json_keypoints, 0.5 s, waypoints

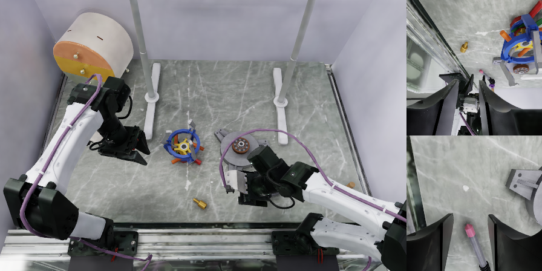R 140 -137 64, 13 47 -87, 99 1 15, 47. L 194 182 209, -8 -21 -97, 97 -23 -2, 29. Camera -175 42 954, 51 -4 -86, -1 -100 4
{"right": {"points": [125.0, -193.1, 169.2, 107.0, -137.2, 59.4, 173.3, -136.4, 69.3]}, "left": {"points": [202.6, 207.9, 325.4, 217.3, 176.7, 208.0, 169.9, 187.9, 209.1]}}

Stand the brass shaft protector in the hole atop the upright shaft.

{"right": {"points": [76.5, -118.6, 152.1, 92.2, -19.8, 77.5, 153.3, -50.0, 81.6]}, "left": {"points": [202.8, 207.8, 325.4, 217.8, 176.5, 207.9, 169.4, 188.0, 209.2]}}
